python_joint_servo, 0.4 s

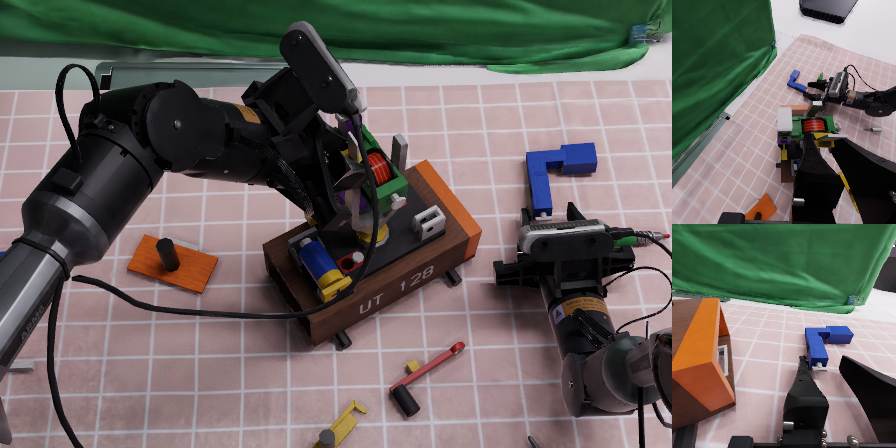R joints 13 130 -48 11 -63 -8, 491 -208 20, 96 8 -27, 11 -99 10, 46. L joints -24 105 -96 -34 50 49, 421 14 231, 36 -62 -69, -87 -50 -1, 21. Camera -1 14 861, 49 1 -87, 3 -100 0
right.servo_j([0.223, 2.274, -0.842, 0.185, -1.097, -0.143])
right.gripper.move(0.046)
left.servo_j([-0.417, 1.829, -1.672, -0.587, 0.867, 0.858])
left.gripper.move(0.021)

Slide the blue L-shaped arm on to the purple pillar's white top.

right.servo_j([0.216, 2.284, -0.872, 0.163, -1.072, -0.157])
left.gripper.move(0.018)
